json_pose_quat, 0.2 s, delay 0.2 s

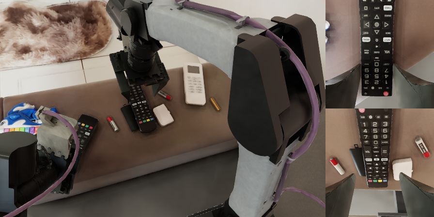R 350 -104 65, 9 2 -100, 5 -100 -2, 67. L 233 104 21, 56 -41 -72, -58 -82 1, 49. Camera 68 5 578, 39 -26 -88, -30 -94 15
{"right": {"position": [0.350, -0.104, 0.065], "rotation": [0.010, -0.999, -0.027, -0.045], "gripper": 0.067}, "left": {"position": [0.233, 0.104, 0.021], "rotation": [0.118, 0.884, -0.280, 0.355], "gripper": 0.049}}

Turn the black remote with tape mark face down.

{"right": {"position": [0.345, -0.101, 0.038], "rotation": [0.004, -0.999, -0.032, -0.018], "gripper": 0.068}, "left": {"position": [0.229, 0.106, 0.055], "rotation": [0.129, 0.846, -0.274, 0.439], "gripper": 0.064}}
